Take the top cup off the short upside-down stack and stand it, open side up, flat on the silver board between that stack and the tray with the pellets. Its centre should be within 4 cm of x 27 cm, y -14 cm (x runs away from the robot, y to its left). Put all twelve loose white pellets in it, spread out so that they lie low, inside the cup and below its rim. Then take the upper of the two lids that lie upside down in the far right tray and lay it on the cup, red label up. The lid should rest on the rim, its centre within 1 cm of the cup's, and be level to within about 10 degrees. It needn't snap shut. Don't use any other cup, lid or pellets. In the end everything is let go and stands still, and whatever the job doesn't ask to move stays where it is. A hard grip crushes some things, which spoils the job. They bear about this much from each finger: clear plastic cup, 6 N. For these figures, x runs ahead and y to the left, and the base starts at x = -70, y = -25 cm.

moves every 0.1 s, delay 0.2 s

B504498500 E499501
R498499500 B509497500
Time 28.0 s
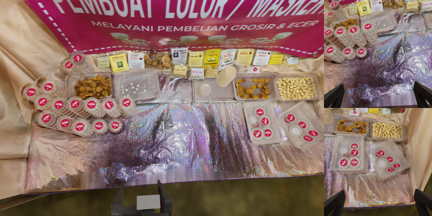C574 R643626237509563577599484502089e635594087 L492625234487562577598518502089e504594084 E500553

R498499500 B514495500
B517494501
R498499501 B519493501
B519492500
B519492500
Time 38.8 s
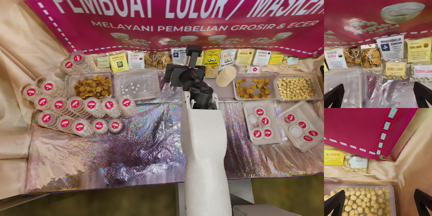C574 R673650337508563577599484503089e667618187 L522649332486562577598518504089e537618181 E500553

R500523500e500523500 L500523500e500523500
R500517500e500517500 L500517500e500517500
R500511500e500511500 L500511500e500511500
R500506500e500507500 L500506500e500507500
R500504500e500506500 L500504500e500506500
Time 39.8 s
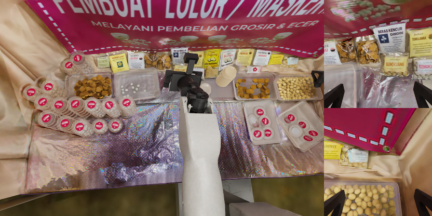C574 R673659337508563577599484503089e667626187 L522658332486562577598518504089e537626181 E500553

R500504500e500506500 L500504501e499506501
R500504500e500507500 L499504501e499507501
R500505500e500507500 L500505500e500507500
R499505500e500506500 L500505500e500506500
R499505500e500506500 L500505500e500506500
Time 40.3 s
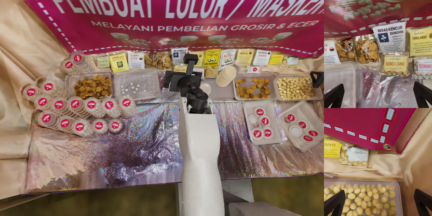C574 R673660337508563577599484503089e667628187 L522659332486562577598518504089e537628181 E500553

R500504500e500507500 L500505500e500507500
R500504500e500506500 L500504500e500506500
R499502500e500504500 L500503500e500504500
Re500503500 Le500503500
Re500503500 Le500503500
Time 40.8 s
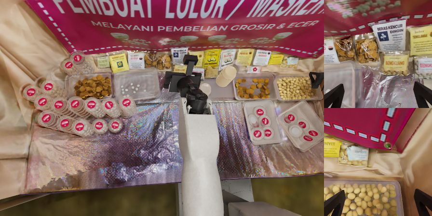C574 R673661337508563577599484503089e668628187 L522660332486562577598518504089e537629181 E500553

Re500503500 Le500503500
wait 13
R486501499498496498483 L501501498500501498488
R473499499497492496483 L502500497501502497488
R449497499494484494491 L503499494501503494494
R439495498492480492500 L502499491501504493500
R436491500493479490500 L501499489501505491500
R437490502493479489500 L503498488501506490500
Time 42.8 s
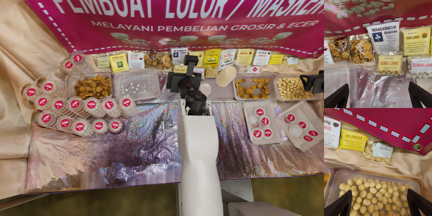C574 R653662334497570571595479524071e671628189 L524659330494562578599510500077e536628179 E500553

R455492503495485492500 L504498486502507489500
R475493505498491495500 L505497485502507487500
R488495505499495495500 L504498484502507487500
R476502498496494498500 L503497485502507488500
R462504495495492500500 L505497485502508488500
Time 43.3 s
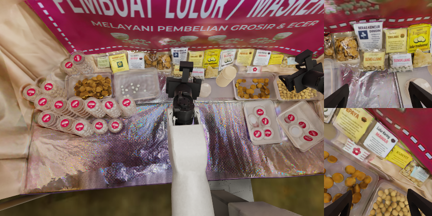C574 R635657336492576565582468548071e673627198 L527656324517557580599488488077e532628173 E500553

R469502497496492499500 L505497485502508487500
R471499500497492496500 L504497485502507487500
R469497502497490495500e478501512 L504498485501507487500
R463496502497490496500 L505498485501508487500
R457496500496489497500 L504499485502507487500
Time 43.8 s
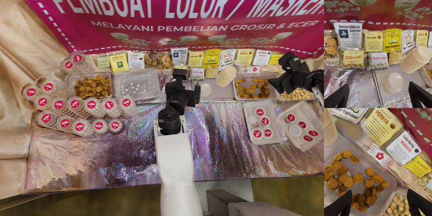C574 R619658332488582556571468562071e659628200 L531652317541546579590466473077e527626168 E500553

R448496499494484493500e482497525 L503499485502507488500
R439495501492481491500 L505499484501507487500e488498493
R425494501492479492500 L505499485501507487500
R425496501493479492500 L504498485502508487500
R445502504493477490500e477486543 L504499485502508488500
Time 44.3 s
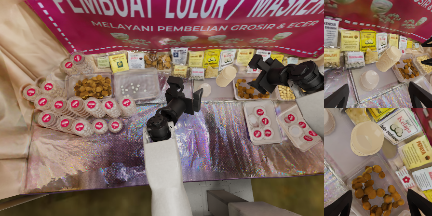C574 R584658327481591538542473587071e649625214 L536649310563528573573446458077e523625164 E500553

R459509502490474488500e478484541 L503498486501507487500
R470514501490473487500 L502498487501506488500
R471519496488470487500 L503499488501506489500
R479522500489472488500 L503500489501505491500
R480525502490473488500 L502500491501504492500
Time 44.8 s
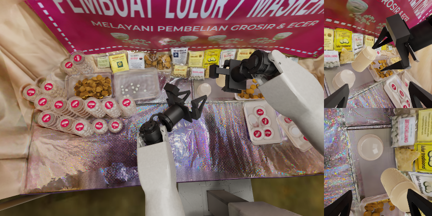C574 R564665323489599512490487599071e639616234 L538647303575510565554434448077e521624163 E500553

R484524503492480491500 L502500492501504493500
R486521501494486494500e484481526 L502501493501504494500
R492519503497493497500e493487518 L501501495501503496500
R501519507499498498500 L500500497500502497500
R505516511
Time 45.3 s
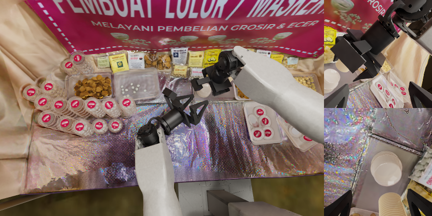C574 R556675321499600499462500592071e632609244 L539646300580502560544430444077e520624163 E500553

R502516504
R499512501
R497508501e501497507 L500502500
R497504501e503497507
R502501504
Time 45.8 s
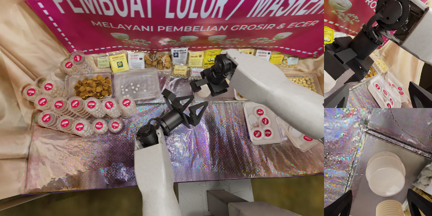C574 R556682324499600499462501593071e630606247 L539646299580501560543430443077e520624163 E500553

R504501505
R504502503
R504502502
R503502502
R502502501
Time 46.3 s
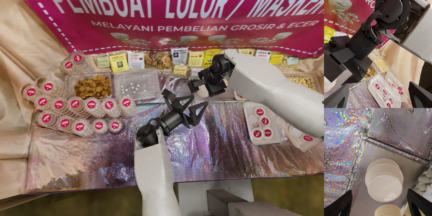C574 R556681324500600499462501593071e630605248 L539646299580500560543430443077e520624163 E500553

hold
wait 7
R499507502
R499513503
R499516503
R496516501
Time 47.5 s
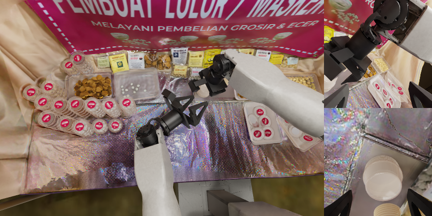C574 R559685326501600500463500593071e629605249 L539646299580500560543430443077e520624163 E500553

R494511500
R494508500e496495506
R496505500e500497506
R500501502 L500502500
L500502500
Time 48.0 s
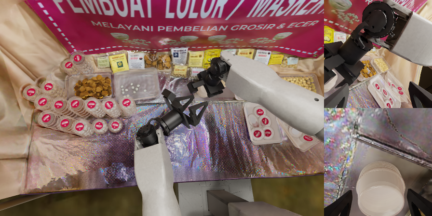C574 R556689326500600499462501593071e627603249 L539646299580500560543429443077e520624163 E500553

hold
hold
R500502499
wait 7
R500502500500500500494
R500502500500500500494
hold
hold
